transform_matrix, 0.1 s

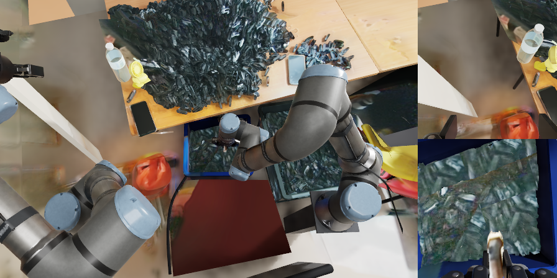R 343 -78 455, 8 -1 -100, -11 -99 0, 17. L 373 542 1021, 48 1 -88, 1 -100 -1, 88. Camera -142 19 1722, 38 -1 -92, -3 -100 0
right matrix: 0.991 -0.112 0.078 0.343 -0.111 -0.994 -0.008 -0.078 0.078 0.000 -0.997 0.455; gripper: 0.017
left matrix: 0.876 0.008 0.483 0.373 0.001 -1.000 0.015 0.542 0.483 -0.012 -0.876 1.021; gripper: 0.088

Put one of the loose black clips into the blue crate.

right matrix: 0.991 -0.112 0.078 0.346 -0.111 -0.994 -0.011 -0.065 0.079 0.003 -0.997 0.361; gripper: 0.000
